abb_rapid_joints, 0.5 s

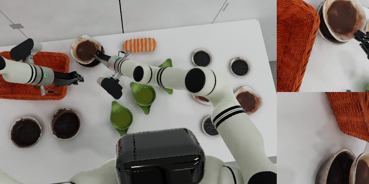R joints 86 117 -6 43 -1 -8 -149, 462 140 91, 49 55 -68, 46 50 73, 3. L joints -66 -51 4 -81 16 -37 5, 346 203 180, 9 -47 -88, 16 -86 48, 22. Camera 98 12 1032, 21 -2 -98, -10 -99 0
T_ROB_R: MoveAbsJ [85.9,116.5,-5.9,43.0,-1.4,-8.4,-149.2], vmax, fine, tool0;
T_ROB_R: g_MoveTo 3.3;
T_ROB_L: MoveAbsJ [-66.3,-51.4,4.5,-81.5,16.4,-36.8,5.3], vmax, fine, tool0;
T_ROB_L: g_MoveTo 21.7;

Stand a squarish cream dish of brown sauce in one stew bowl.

T_ROB_R: MoveAbsJ [81.0,121.6,-3.7,31.8,-5.4,-0.8,-149.8], vmax, fine, tool0;
T_ROB_R: g_MoveTo 0.0;
T_ROB_L: g_MoveTo 22.4;
